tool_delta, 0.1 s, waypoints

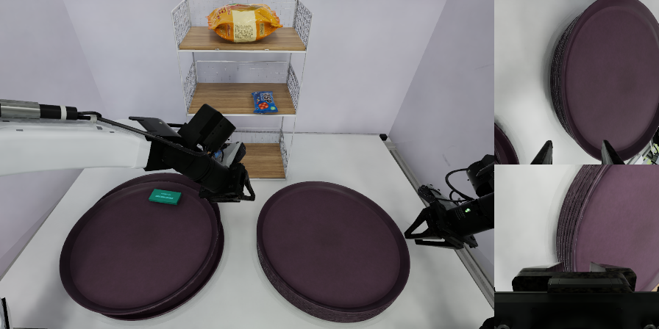R 386 494 316, -48 86 17, -86 -50 10, 33. L -2 430 377, 58 79 18, 80 -51 -32, 39. Camera 589, 1 66 75, 100 -1 0

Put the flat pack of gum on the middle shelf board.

R488504492499497496501 L493449496499492503506
